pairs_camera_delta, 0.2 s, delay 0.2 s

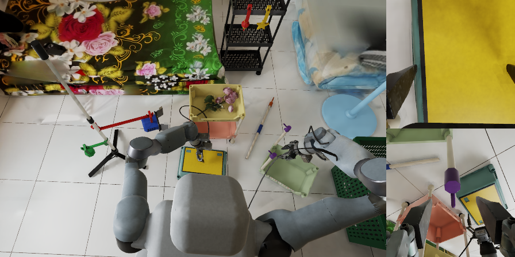R 448 125 1231, -31 25 92, -54 75 -39, 52. L 73 169 1518, 32 53 79, -14 85 -52, 97. Camera 1535, 2 -45 -89

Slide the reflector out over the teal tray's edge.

R: position x=+0 y=+0 z=+0 rotation rx=+0.1 ry=+0.0 rz=+0.0 grip=+1 | L: position x=-3 y=+8 z=+0 rotation rx=+0.2 ry=-0.2 rz=-0.1 grip=-1
